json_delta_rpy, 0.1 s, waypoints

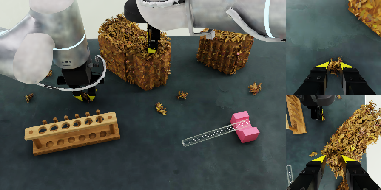R 739 6 173, 11 12 -99, 99 1 12, 37. L 676 217 13, 13 0 -99, 2 -100 0, 22. Camera 90 17 692, 66 2 -75, 0 -100 -3

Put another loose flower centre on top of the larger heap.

{"right": {"position": {"x": -10.7, "y": -41.8, "z": 31.7}, "rotation": {"roll": -1.6, "pitch": 0.0, "yaw": 5.3}, "grip": 0.47}, "left": {"position": {"x": 1.4, "y": -1.1, "z": 24.2}, "rotation": {"roll": 0.0, "pitch": -0.1, "yaw": 0.0}, "grip": 0.00}}
